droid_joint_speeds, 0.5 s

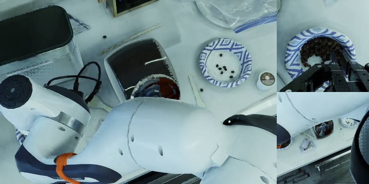R joints 23 26 33 -113 -19 135 -17, 356 500 71, 0 2 -100, -99 12 0, 15. Camera 105 267 1118, 33 0 -94, -1 -100 0

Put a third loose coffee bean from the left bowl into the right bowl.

[0.00, 0.02, 0.00, 0.01, -0.01, 0.00, 0.01, 0.83]
